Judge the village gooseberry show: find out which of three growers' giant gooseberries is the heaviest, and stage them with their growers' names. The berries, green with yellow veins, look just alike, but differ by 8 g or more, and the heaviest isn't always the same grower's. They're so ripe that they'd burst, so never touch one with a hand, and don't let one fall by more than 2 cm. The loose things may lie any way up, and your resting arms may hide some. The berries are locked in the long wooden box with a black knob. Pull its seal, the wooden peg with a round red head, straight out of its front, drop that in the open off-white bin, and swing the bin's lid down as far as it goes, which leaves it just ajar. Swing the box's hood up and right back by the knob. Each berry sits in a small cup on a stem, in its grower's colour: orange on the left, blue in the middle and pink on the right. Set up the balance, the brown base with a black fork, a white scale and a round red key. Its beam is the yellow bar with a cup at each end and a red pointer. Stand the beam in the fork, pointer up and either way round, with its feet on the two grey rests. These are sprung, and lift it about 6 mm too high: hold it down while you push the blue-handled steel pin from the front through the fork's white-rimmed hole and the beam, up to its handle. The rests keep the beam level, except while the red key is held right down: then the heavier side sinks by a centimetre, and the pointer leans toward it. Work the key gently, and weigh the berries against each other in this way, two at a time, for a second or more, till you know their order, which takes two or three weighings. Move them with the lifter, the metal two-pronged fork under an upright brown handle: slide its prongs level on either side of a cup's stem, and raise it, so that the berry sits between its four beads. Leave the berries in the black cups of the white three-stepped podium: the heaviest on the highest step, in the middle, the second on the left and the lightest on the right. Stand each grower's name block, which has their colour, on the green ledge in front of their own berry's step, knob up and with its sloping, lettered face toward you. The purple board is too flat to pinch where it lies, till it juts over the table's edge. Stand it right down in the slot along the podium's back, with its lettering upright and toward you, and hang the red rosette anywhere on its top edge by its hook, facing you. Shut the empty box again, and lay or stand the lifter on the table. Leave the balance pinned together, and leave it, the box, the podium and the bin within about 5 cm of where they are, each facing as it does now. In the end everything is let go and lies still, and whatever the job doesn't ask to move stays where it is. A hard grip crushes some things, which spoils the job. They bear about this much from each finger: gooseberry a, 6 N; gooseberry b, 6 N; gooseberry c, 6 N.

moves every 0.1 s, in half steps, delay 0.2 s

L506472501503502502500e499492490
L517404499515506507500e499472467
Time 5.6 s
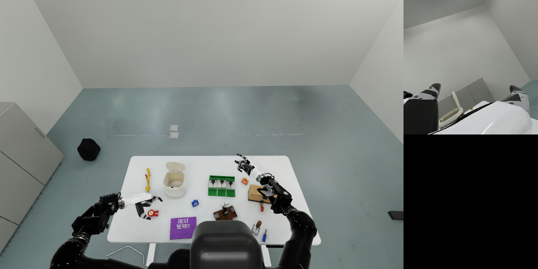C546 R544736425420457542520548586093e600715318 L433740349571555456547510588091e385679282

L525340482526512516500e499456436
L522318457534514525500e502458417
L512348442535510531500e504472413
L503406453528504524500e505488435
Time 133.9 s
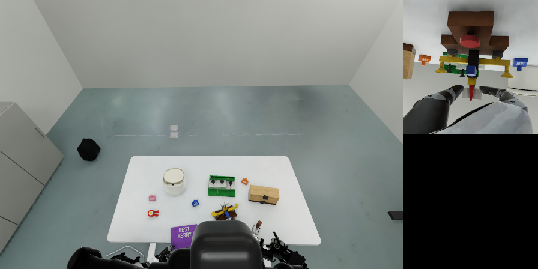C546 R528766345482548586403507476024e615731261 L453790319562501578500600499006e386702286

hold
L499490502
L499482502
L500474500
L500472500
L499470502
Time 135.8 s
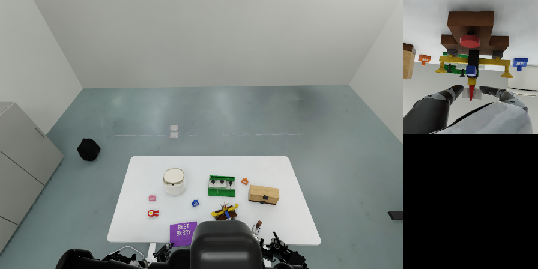C546 R528766345482548586403507476024e615731261 L453777319562501578500600499006e383690282

L498468503
L499476502
L499490502
hold
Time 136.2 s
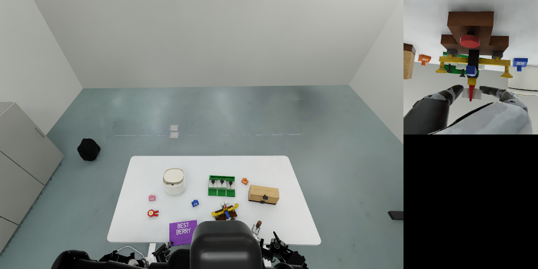C546 R528766345482548586403507476024e615731261 L453771319563501578500600499006e383686280

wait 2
L500494512506502499497e500502500
L502484539524508499497e499510502
L505470564546516498497e500524504
L508460575557520495497e501536503
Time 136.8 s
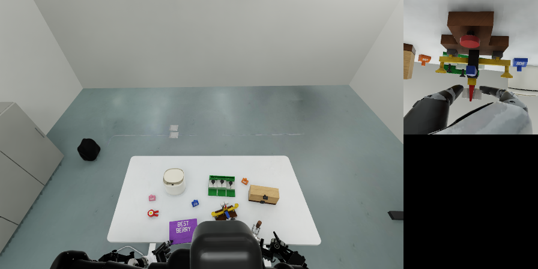C546 R528766345482548586403507476024e615731261 L453770322564496577501600505006e383686280

L507452572564522495497e500544500
L503454556561522495497e500548496
L498460541556520497497e502548492
L493472524546516498497e504544490
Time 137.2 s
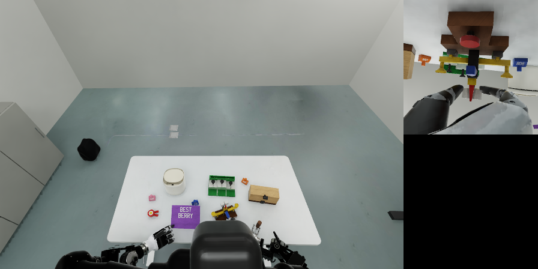C546 R528766345482548586403507476024e615731261 L456756340576459551509584554006e383694280

L491484511532512498497e504536490
L491496504517506499497e502524492
L494504499e502512497
L499504497
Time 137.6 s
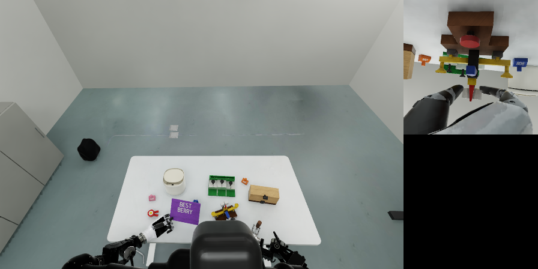C546 R528766345482548586403507476024e615731261 L454750345579447531516567573006e384700279

hold
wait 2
R498496499502498497500
R496494500505494496500
R491486499514488492500
